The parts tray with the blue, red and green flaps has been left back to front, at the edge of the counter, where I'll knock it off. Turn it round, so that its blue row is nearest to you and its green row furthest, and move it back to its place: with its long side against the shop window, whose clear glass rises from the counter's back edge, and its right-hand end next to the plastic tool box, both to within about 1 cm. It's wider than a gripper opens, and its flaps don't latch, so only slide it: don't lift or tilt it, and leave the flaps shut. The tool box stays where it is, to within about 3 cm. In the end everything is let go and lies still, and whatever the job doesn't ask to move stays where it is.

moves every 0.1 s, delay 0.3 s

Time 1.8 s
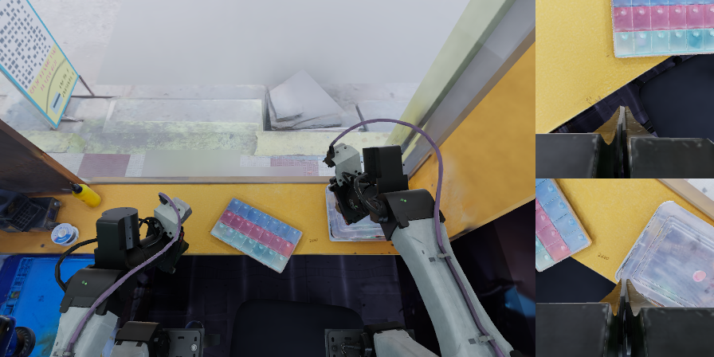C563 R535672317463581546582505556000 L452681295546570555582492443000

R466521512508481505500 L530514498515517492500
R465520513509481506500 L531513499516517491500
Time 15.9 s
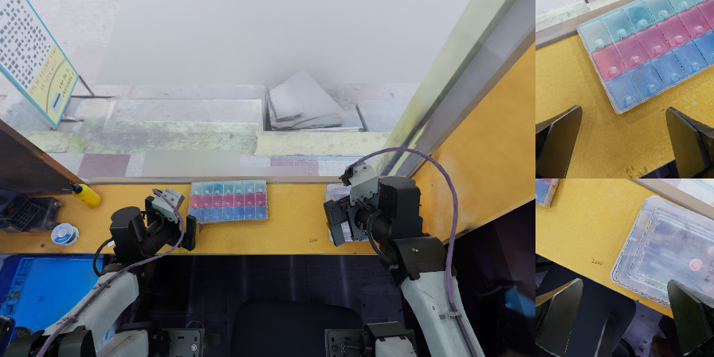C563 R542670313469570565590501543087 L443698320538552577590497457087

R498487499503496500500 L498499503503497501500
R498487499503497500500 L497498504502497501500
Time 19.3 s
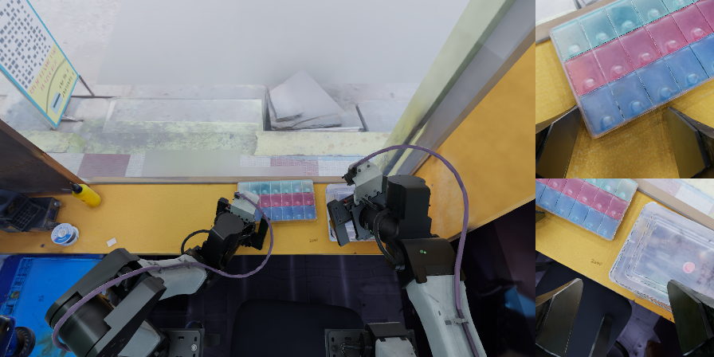C563 R542667312466568565589500546087 L486706322536550579591501459087

L516497505500499500500
L512497505
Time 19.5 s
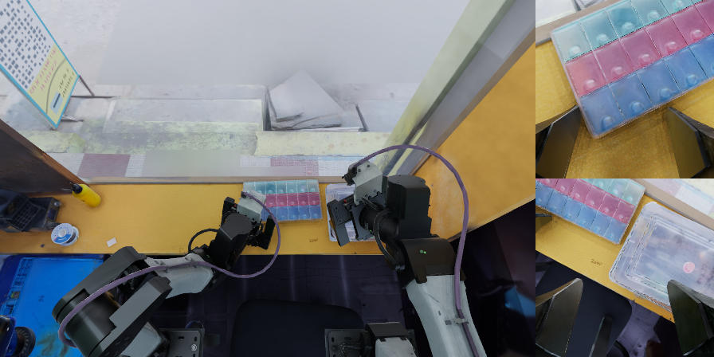C563 R542667312466568565589500546087 L489705323535550579591501459087

L510497506
L511496507501500500500
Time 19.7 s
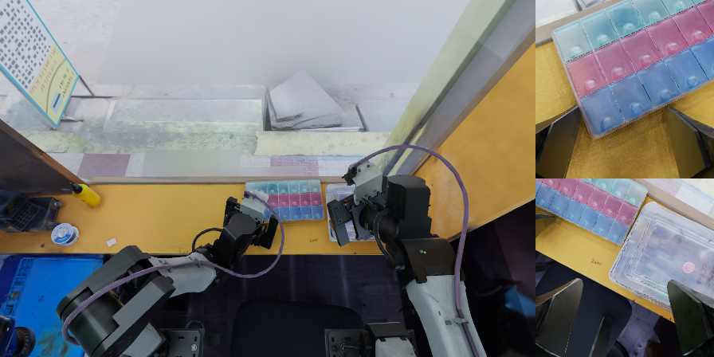C563 R542667312466568565589500546087 L492705323535550579591501459087

L512496507
L509498506
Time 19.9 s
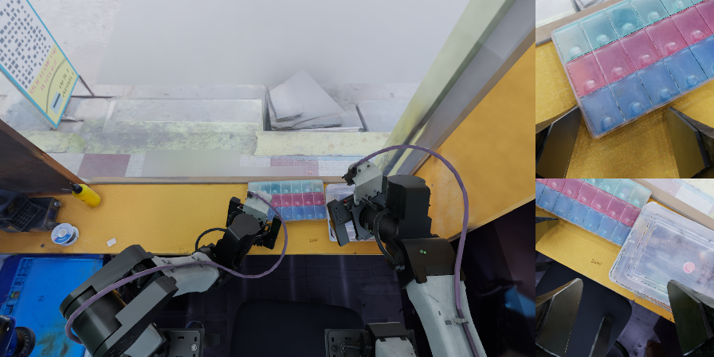C563 R542667312466568565589500546087 L492705323535550579591501459087

L507500504
L505501503500501499500
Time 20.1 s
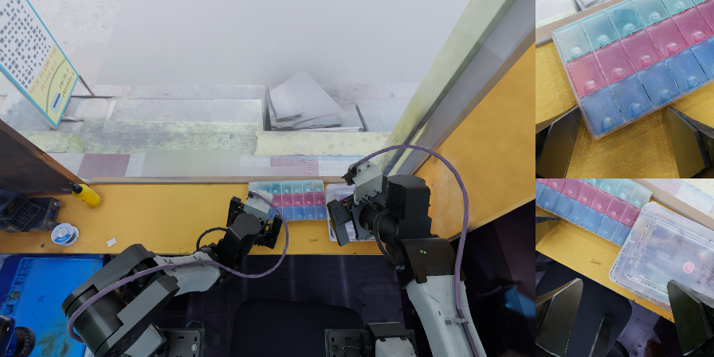C563 R542667312466568565589500546087 L493705323534550579592501460087

L505499503
L505497504
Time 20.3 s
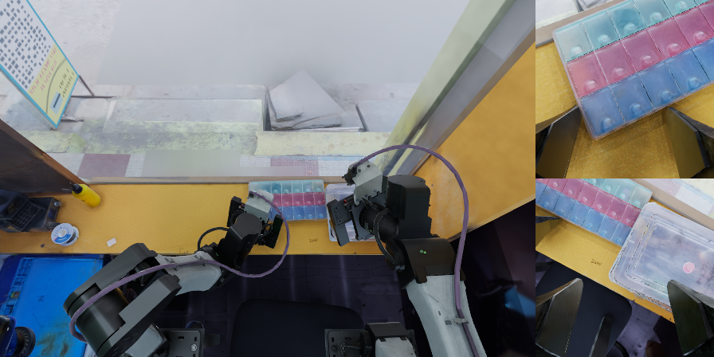C563 R542667312466568565589499546087 L493706323534551579592502460087

L505497504
L505497504
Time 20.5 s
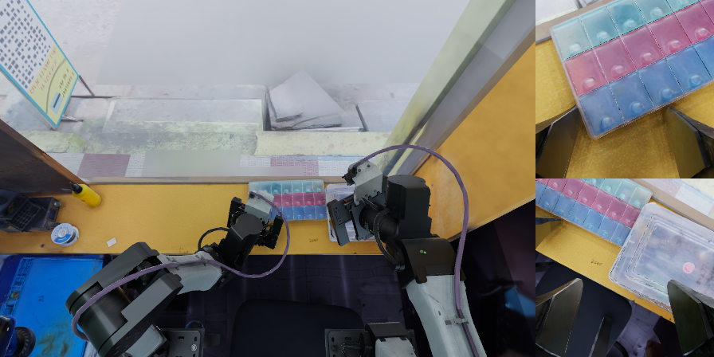C563 R542667312466568565589499546087 L493707323534551579592502460087

L505497504
L505497504
L505497504
L505496504
L505495504
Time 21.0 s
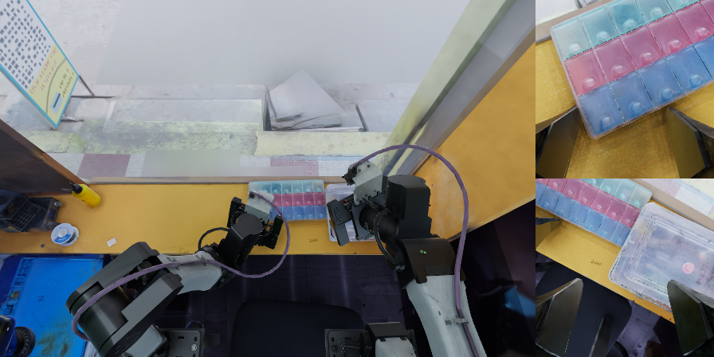C563 R542667312466568566589499546087 L493707323534551579592502460087

L505495504
L504495504
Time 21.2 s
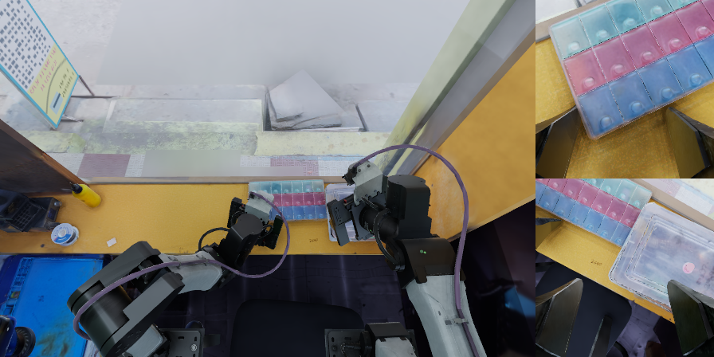C563 R542667312466568566589499546087 L493707323534551579592502460087

L504496503
L503496502
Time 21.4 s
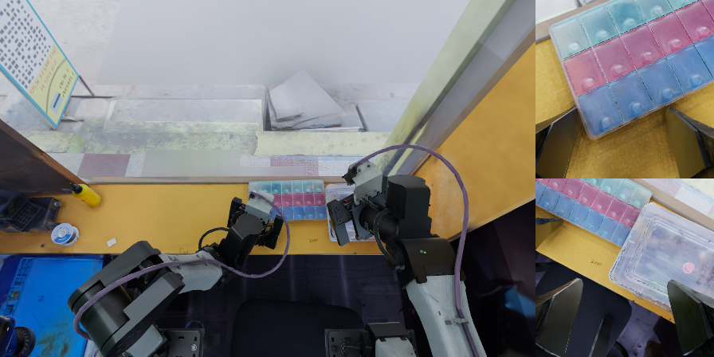C563 R542667312466568566589499546087 L493707323534551579592502460087

L504496502
L503496501
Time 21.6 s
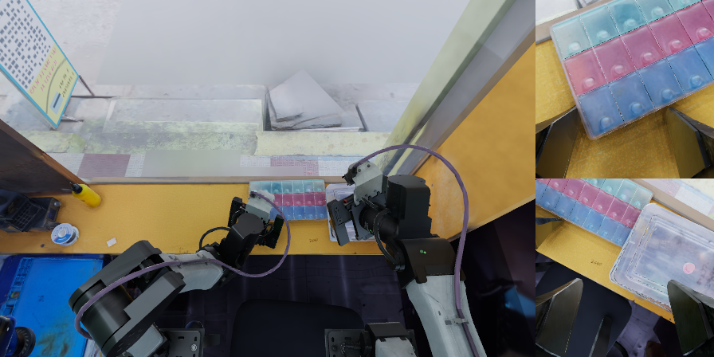C563 R542667312466568566589499546087 L493707323534551579592502460087

L503497501
L502498500
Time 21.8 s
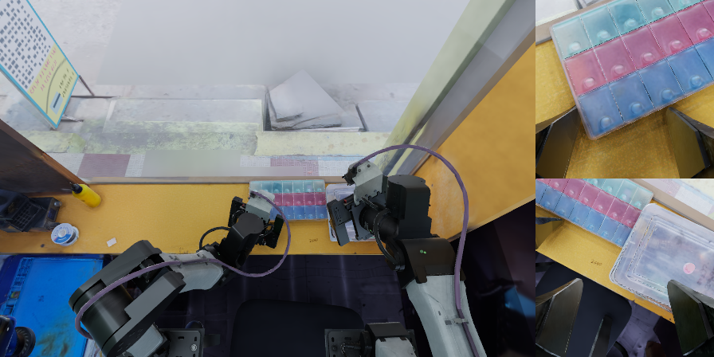C563 R542667312466568566589499546087 L493707324534551579592502460087

L502498500
L502498500
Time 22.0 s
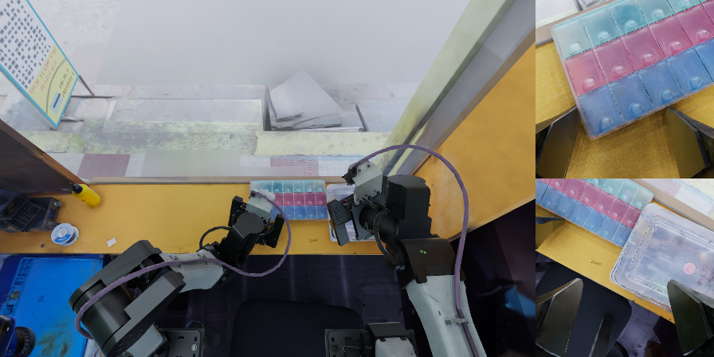C563 R542667312466568566589499546087 L494707324534551579591502460087

L502498500
L502498500
L502498500
L501498500
L501498501
L501498501
L501498501
L487501494499501502500
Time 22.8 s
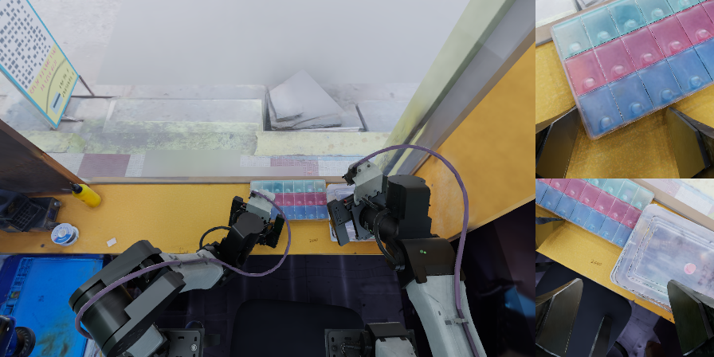C563 R542667312466568566589499546087 L494707324534551579591501459087

L474505488498502505500
L475505487498502505500
L465500484496501507500
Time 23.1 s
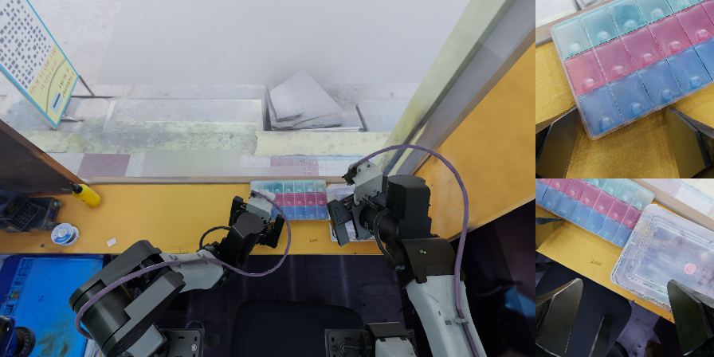C563 R542667312466568566589499546087 L494707324535551579591501459087

L457499482493499511500
L452483482494497510500
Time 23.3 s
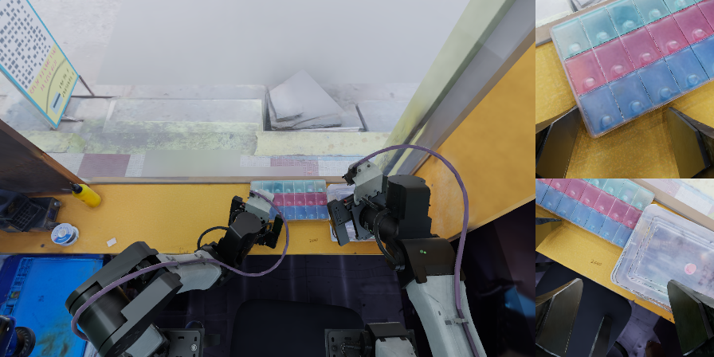C563 R542667312466568566589499546087 L493705323538549578590499456087

L454472482494496509500
L459471479494496509500
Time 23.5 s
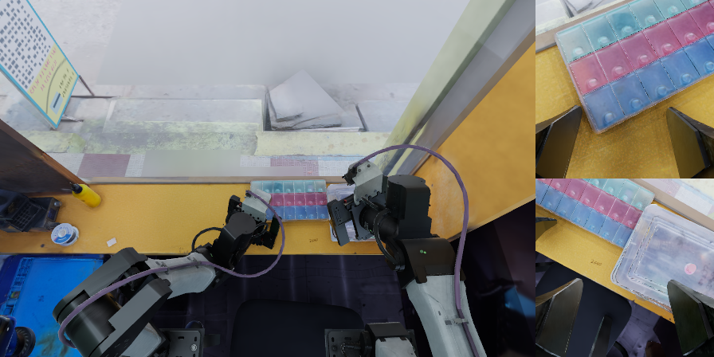C563 R542667312466568566589499546087 L492700323541547578589497455087

L464474478493496509500
L472495482492496511500
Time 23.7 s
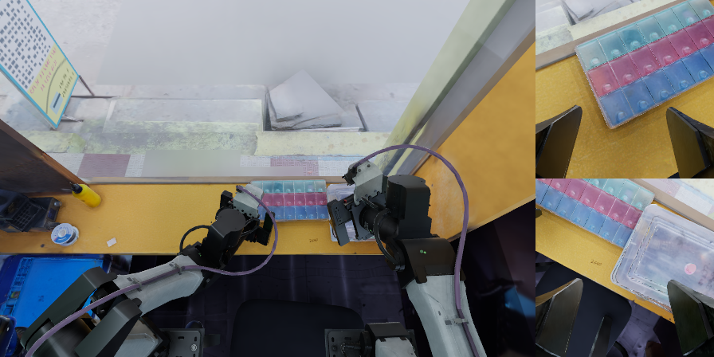C563 R542667312466568566589499546087 L488689323542542581590496456087

L475514486491496512500
L476532488489496514500
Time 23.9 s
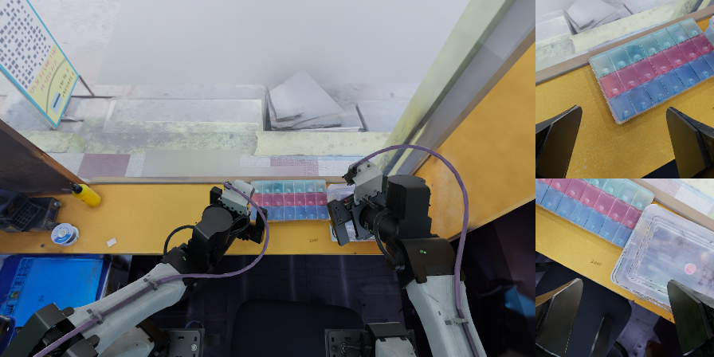C563 R542667312466568566589499546087 L486681321542540581590495456087

L477533490489496513500
L479528492491496512500
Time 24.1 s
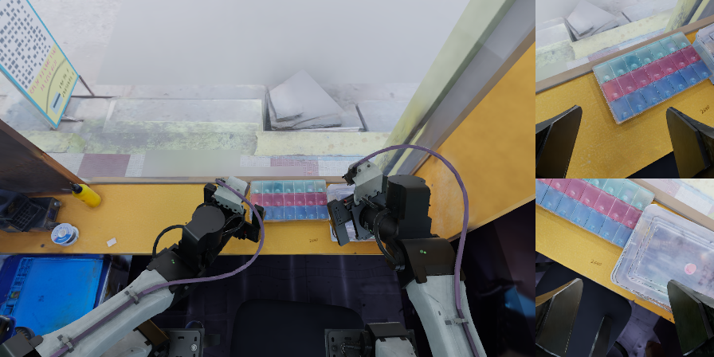C563 R542667312466568566589499546087 L485674320543537582589494456087

L480525493493496511500
L482522494494496510500
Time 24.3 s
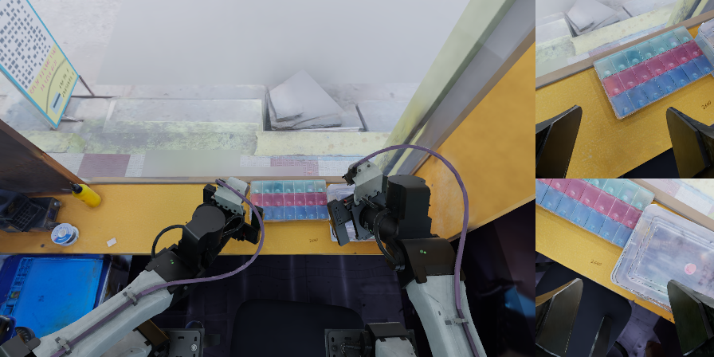C563 R542667312466568566589499546087 L485675319542540581590495456087

L485518495495497508500
L487515496496497506500
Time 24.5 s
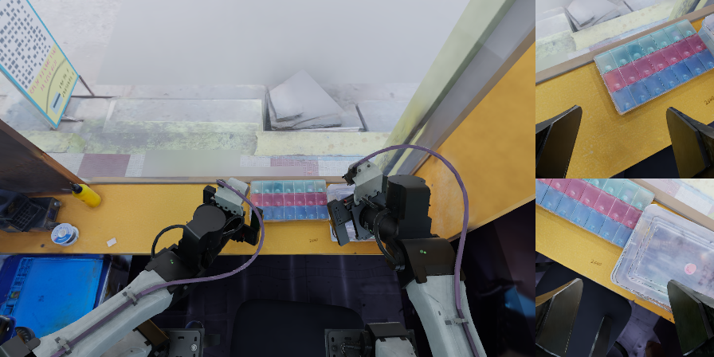C563 R542667312466568566589499546087 L484678318541544580590496456087

L491511498498497504500
L495507498499498502500
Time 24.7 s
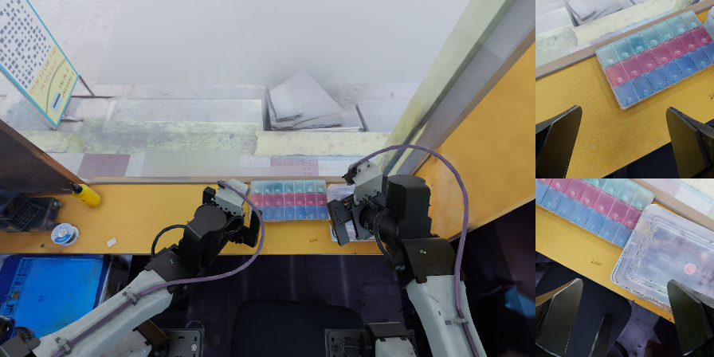C563 R542667312466568566589499546087 L483679318540546579590497456087

L497506498
L499505498
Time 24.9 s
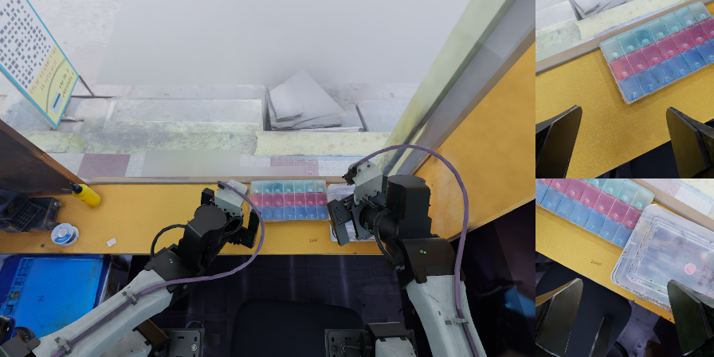C563 R542667312466568566589499546087 L481681317537549579591499458087

L500502498
hold
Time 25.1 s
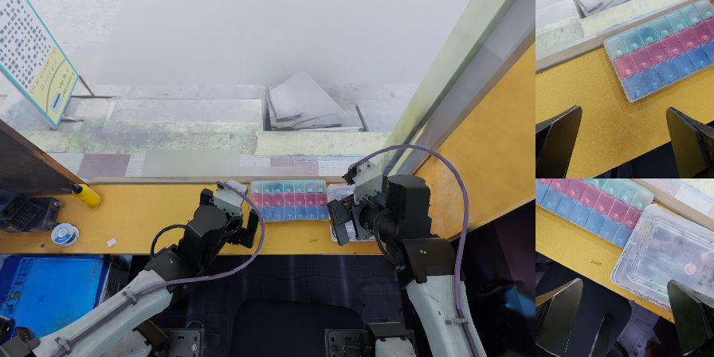C563 R542667312466568566589499546087 L480681317536549579591500459087

L502499500
L502499500
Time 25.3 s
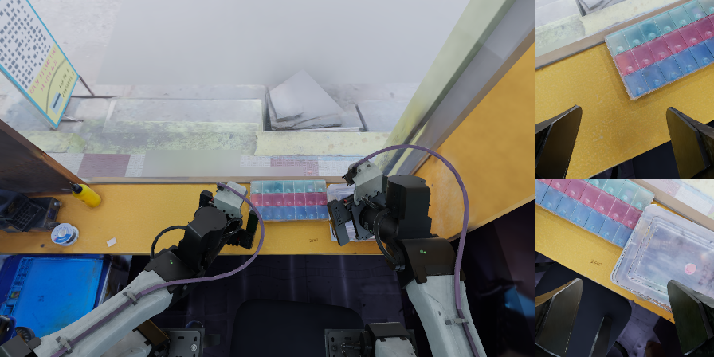C563 R542667312466568566589499546087 L479682317535550579591500459087

L502499500
L502498500
L502498500
L502498500
L502498500
L502498501
L501498501
hold
L501498501
L502498500
L502499500
L501498501
hold
hold
L502499500
L502499500
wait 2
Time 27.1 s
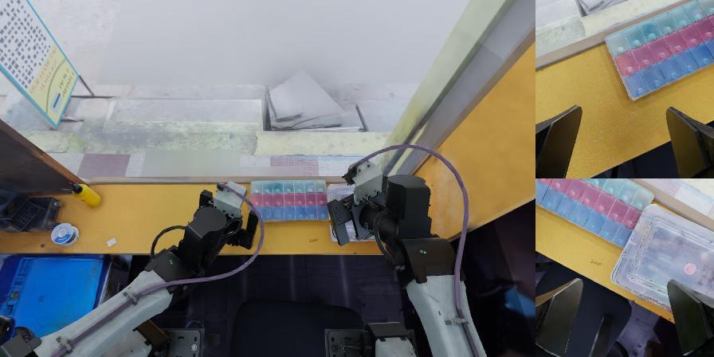C563 R542667312466568566589499546087 L480682317535550579591500459087

done
